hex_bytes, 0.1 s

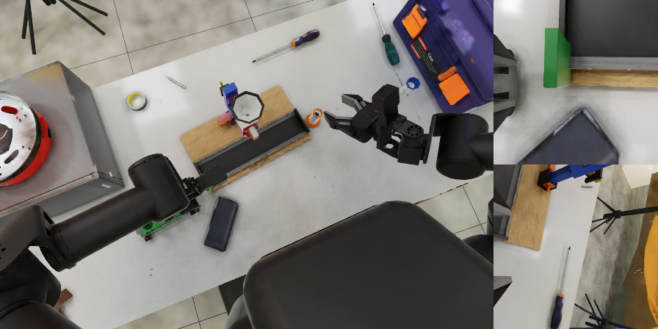R 236 701 288, -57 53 62, 74 0 68, 61. L -167 857 51, -1 100 -3, 50 -2 -86, 34. Camera 893, 0 98 19, 100 0 0

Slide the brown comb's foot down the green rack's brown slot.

8008008008008008006F38078077BB800800800AE3
